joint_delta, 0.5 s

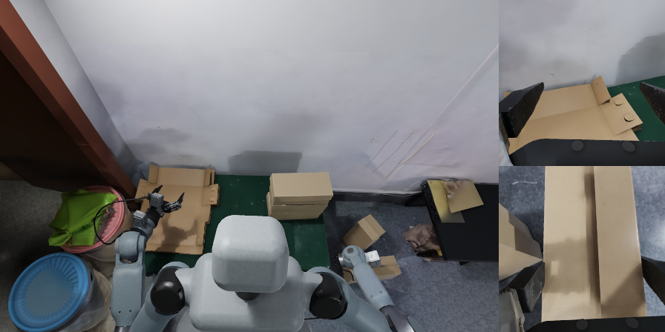R joints -97 35 30 101 113 15 66, 210 -590 137, 5 -50 -87, -99 -14 2, 91. L joints 101 -62 -72 -134 -39 33 26, 417 325 516, 92 -28 -29, -29 -96 1, 101. Camera -143 9 1606, 53 0 -85, 3 -100 2

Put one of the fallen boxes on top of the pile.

R422460534572450534508494
